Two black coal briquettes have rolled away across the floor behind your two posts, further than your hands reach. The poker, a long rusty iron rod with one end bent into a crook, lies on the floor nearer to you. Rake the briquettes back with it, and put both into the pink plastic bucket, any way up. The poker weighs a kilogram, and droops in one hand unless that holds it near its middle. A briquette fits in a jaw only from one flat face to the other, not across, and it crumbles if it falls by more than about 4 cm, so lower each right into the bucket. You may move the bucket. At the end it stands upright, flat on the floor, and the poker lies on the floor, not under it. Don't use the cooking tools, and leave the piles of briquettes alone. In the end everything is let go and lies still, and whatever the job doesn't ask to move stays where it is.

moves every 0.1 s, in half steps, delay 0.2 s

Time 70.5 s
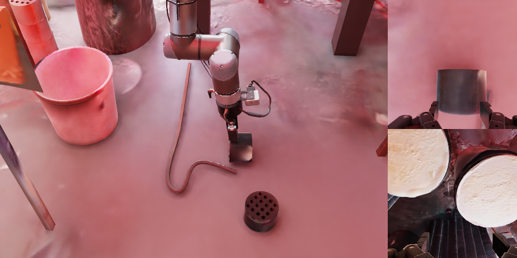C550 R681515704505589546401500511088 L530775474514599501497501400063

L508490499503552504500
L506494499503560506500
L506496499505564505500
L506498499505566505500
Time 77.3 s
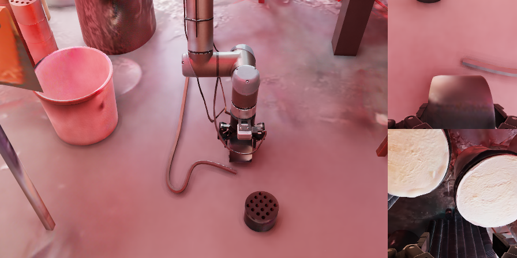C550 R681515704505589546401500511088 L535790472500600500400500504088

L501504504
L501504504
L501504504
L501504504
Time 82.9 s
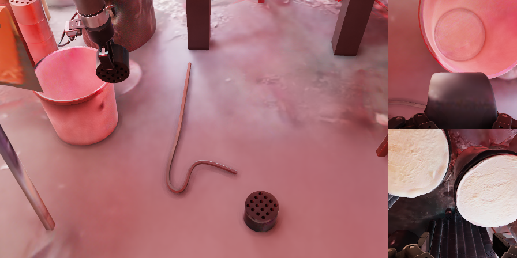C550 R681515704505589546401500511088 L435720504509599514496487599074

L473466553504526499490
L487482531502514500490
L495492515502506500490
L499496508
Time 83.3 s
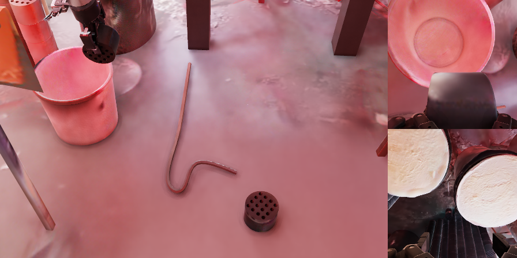C550 R681515704505589546401500511088 L428712515512598514515484597074

L501500504
hold
hold
hold
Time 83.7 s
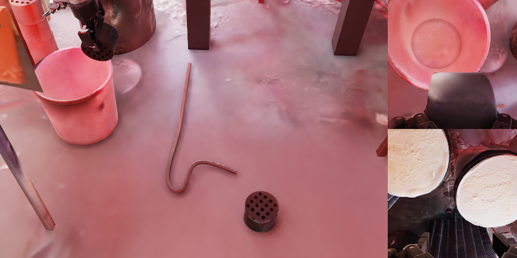C550 R681515704505589546401500511088 L428711516512598515516483597074

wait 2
L496506499
L481522493501502504490
L459548487503502508490
L436580481506504513490
L410612475507506517490
L392640472510508523490
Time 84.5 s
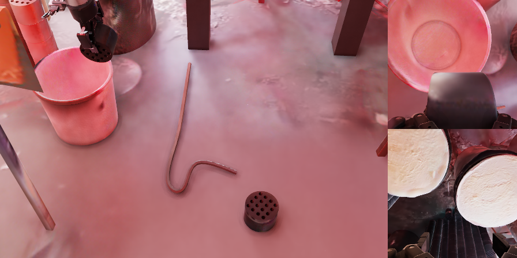C550 R681515704505589546401500511088 L425714515510598516517483597074

L377666473511508527490
L370684478511510531490
L370698486512512534490
L376704497512512536490
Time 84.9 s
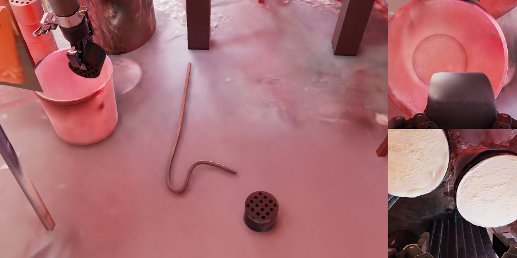C550 R681515704505589546401500511088 L413729512503598519521481596074

L386704508513514538490
L400698521513514538490
L416686533513514538490
L432670542510514537490
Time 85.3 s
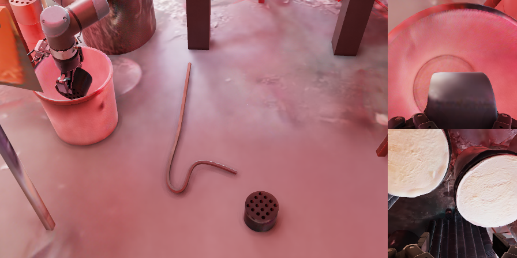C550 R681515704505589546401500511088 L398752510489596524529480594074

L448650550510514535490
L463628553507512531490
L474604551507512527490
L484580545506510521490
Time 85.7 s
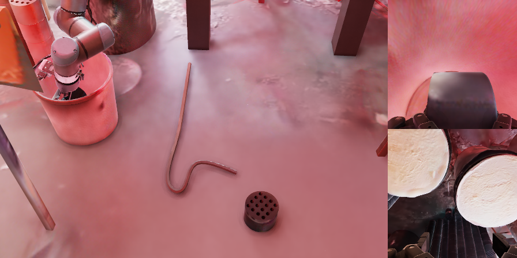C550 R681515704505589546401500511088 L388775515475592530538481591074

L492556536505508515490
L496536525504504510490
L499522516501502506490
L500512510
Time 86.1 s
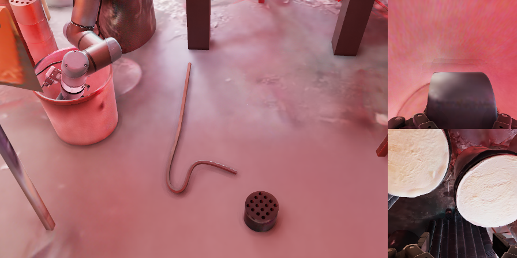C550 R681515704505589546401500511088 L386784520469589533543482589074

L499506506
L499504504
hold
L500500502500500500515
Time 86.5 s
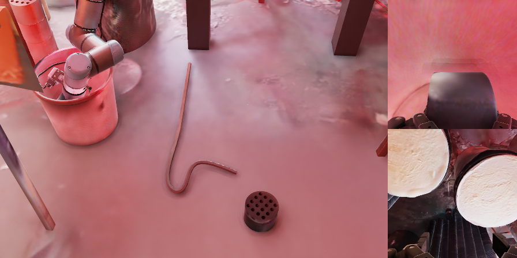C550 R681515704505589546401500511088 L386786521467588533543483588074

L500500500500500500515
L500498500500500500515
L500498500500500500515
L504486497500500500511
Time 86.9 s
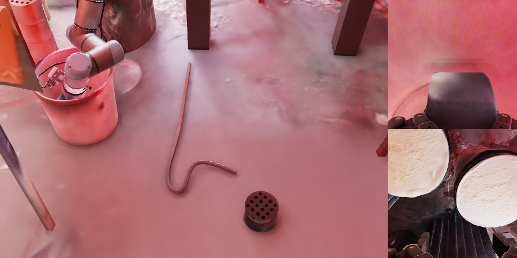C550 R681515704505589546401500511088 L386786521467588533544483588075

L503474493
L504462489
L506456489
L508452486
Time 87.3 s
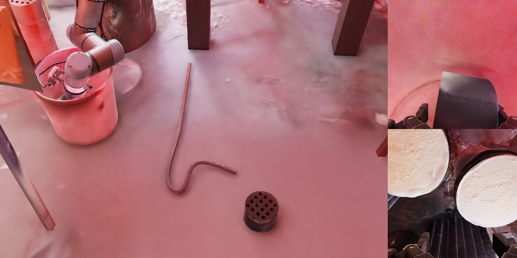C550 R681515704505589546401500511088 L387785522467588533544483588088

L508450486
L506452489
L504464489
L503476493
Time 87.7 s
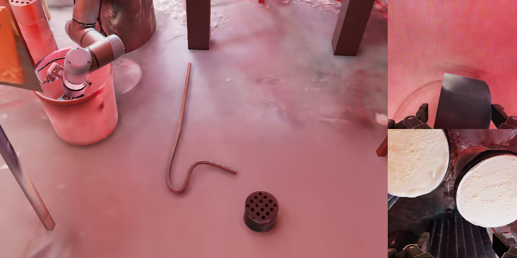C550 R681515704505589546401500511088 L387780521467588533544483588088

L503486493
L501492496
L501496496
L499498496
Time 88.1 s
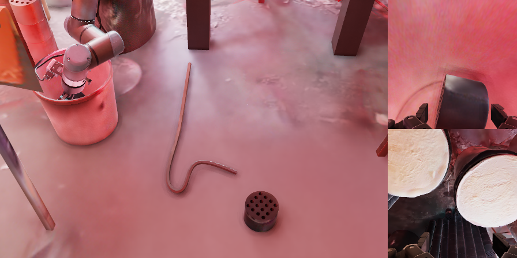C550 R681515704505589546401500511088 L388776520467588533544483588088

hold
hold
hold
hold
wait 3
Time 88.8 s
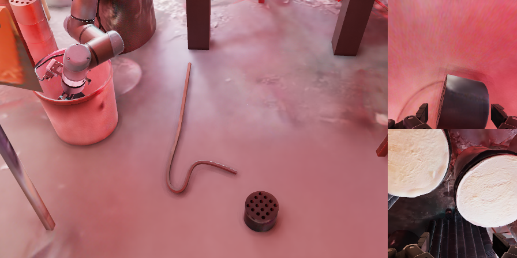C550 R681515704505589546401500511088 L388776519467588533544483588088

hold
L504498501
L510492498501496496500
L518480497500490490500
L527462491499482484500
L541444489498474478500
L555426488497468472500
L570406492496462468500
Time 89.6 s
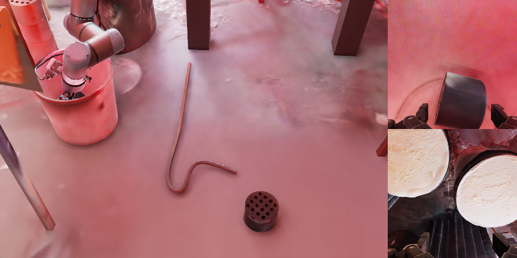C550 R681515704505589546401500511088 L390774519469589532540481590088

L586388495494458465500
L600372501493454463500
L615356508491452461500
L625346517489450461500
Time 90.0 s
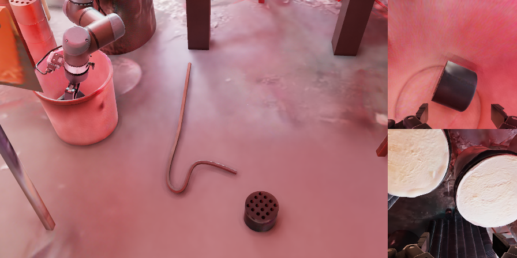C550 R681515704505589546401500511088 L398764518476593527523479595088

L634338523488450464500
L639336531488450466500
L638338535486454468500
L632348536487458472500
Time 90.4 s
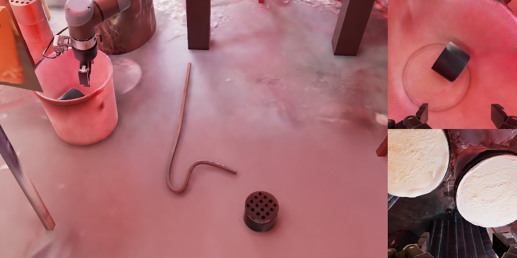C550 R681515704505589546401500511088 L414744519489598518497481598088

L620364534488462476500
L601386531489470482500
L575416523492478487500
L547444516494486491500
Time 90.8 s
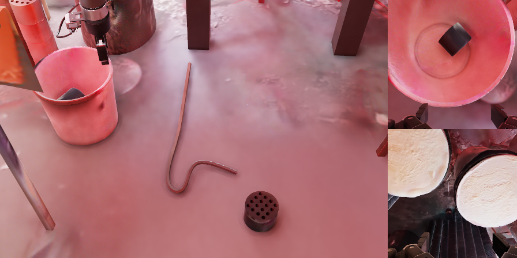C550 R681515704505589546401500511088 L428729523496599513481487597088

L526468510497492494500
L513482506
L505490503
L502494502
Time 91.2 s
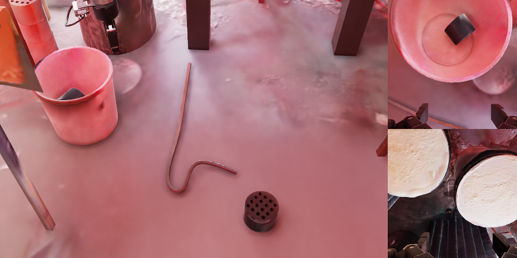C550 R681515704505589546401500511088 L435721525500600510473491596088

hold
hold
hold
hold
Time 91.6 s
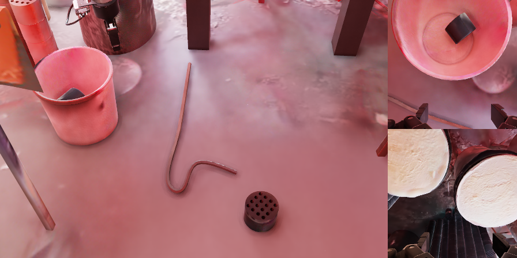C550 R681515704505589546401500511088 L436720525501600510472491596088

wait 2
L501510496500496500500
L508534488496486501500
L522572476494472501500
L543618466490454500500
L566662458486438500500
L590700458482422501500
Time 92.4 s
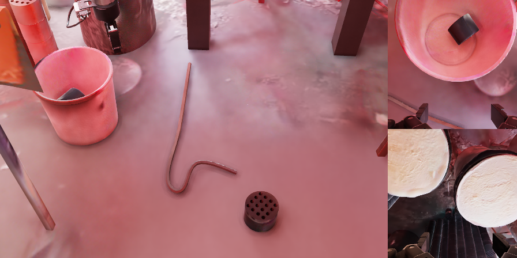C550 R681515704505589546401500511088 L436725524500600508466492594088

L615730464478408504500
L599684477482426503500
L618694492480420503500
L636698509481414505500
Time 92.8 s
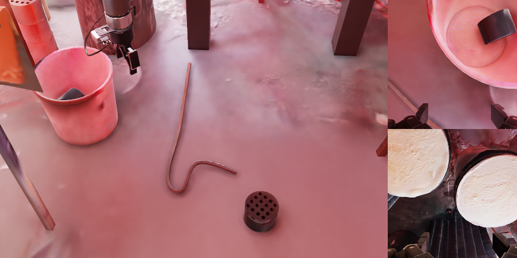C550 R681515704505589546401500511088 L446748518498600500438499578088

L659708527479406508500
L631666528483424507500
L642660544483424509500
L642646557483428509500
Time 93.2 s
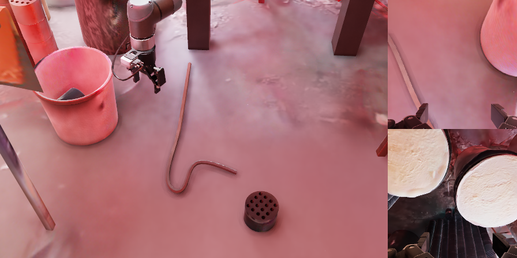C550 R681515704505589546401500511088 L459768518497600492417502556088

L643638564485430509500
L631620567485436509500
L606590559489450506500
L572560542493466505500
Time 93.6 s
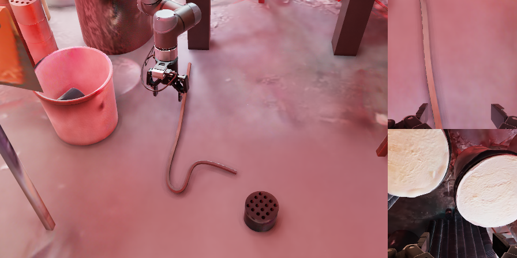C550 R681515704505589546401500511088 L478788524497598483403502525088

L544534529496480503500
L525518516498490502500
L514510510
L509506507
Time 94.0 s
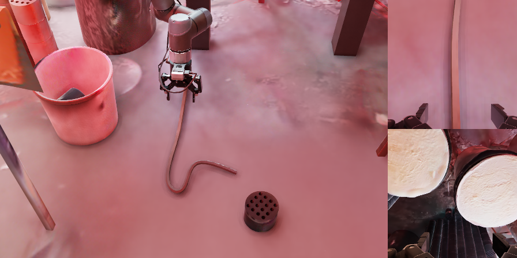C550 R681515704505589546401500511088 L485794529498598479401500513088

L505504505
L505504505
L503502504
hold
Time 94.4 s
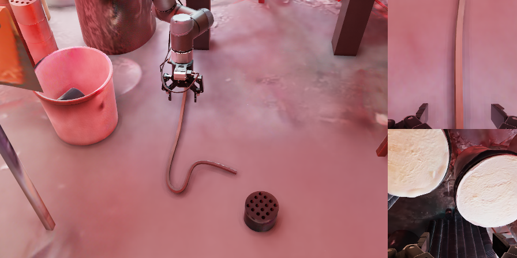C550 R681515704505589546401500511088 L486795529497598479401500511088

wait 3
L498514498
L494538499
L494552499
L494546501
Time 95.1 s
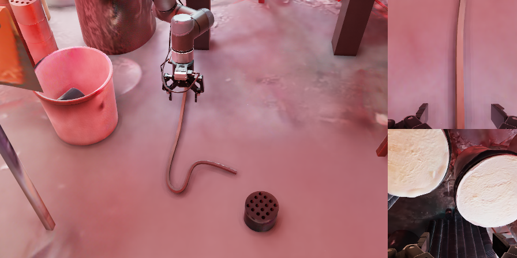C550 R681515704505589546401500511088 L487796530497598479401500511088

L496534501
L498520500
L498510500
L498504500
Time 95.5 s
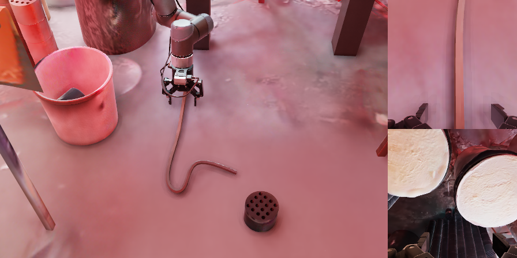C550 R681515704505589546401500511088 L486801530497598479401500511088

hold
hold
hold
hold
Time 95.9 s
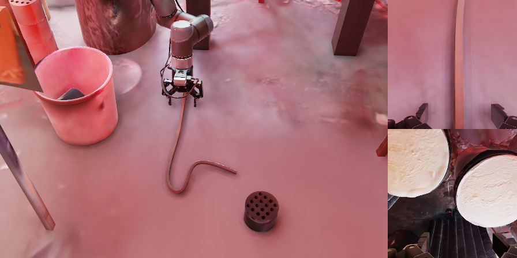C550 R681515704505589546401500511088 L486802530497598479401500511088

hold
L502500500500500500460
L502500500500500500460
L502500500500500500460
hold
L500500500500500500460
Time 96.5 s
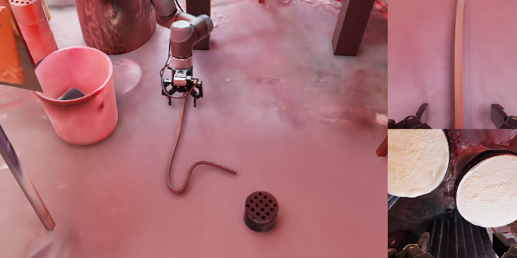C550 R681515704505589546401500511088 L486802530497598479401500511081

L500500500500500500460
L500500500500500500460
L500500500500500500460
L500500500500500500466
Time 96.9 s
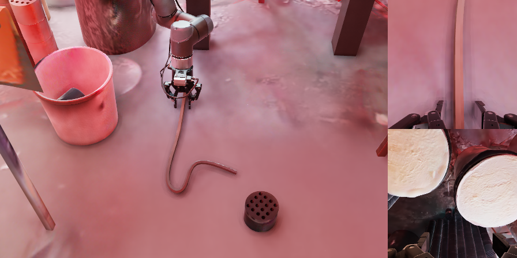C550 R681515704505589546401500511088 L486802530497598479401500511042

L500500500500500500480
L498500500500500500485
L498500500500500500485
L498500500500500500485
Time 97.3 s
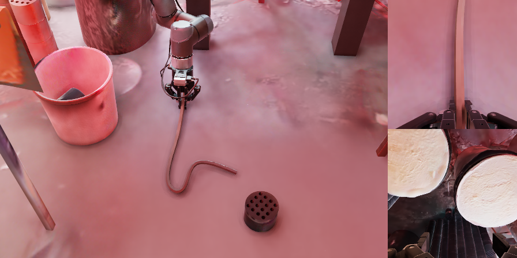C550 R681515704505589546401500511088 L486802530498598479401500511016

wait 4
L505494491504500499490
L509486482506502499490
L512480474508504499490
L514474465510506498490
L513470459510506498490
L515474457508508499490
L516478455506508501490
